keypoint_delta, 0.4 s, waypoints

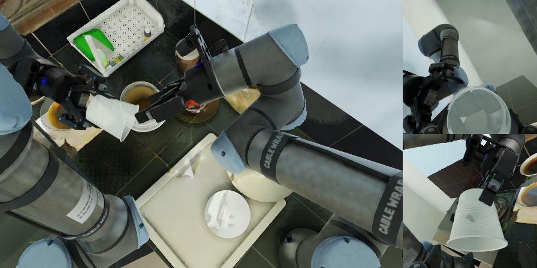R -117 440 233, -90 40 -20, 10 62 78, 88. L -204 454 235, 84 -11 -53, -43 48 -77, 65. Camera 759, 1 93 38, 100 -1 0

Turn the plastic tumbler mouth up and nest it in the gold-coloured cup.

R454522489500502504499497497 L500500500517481531483519469
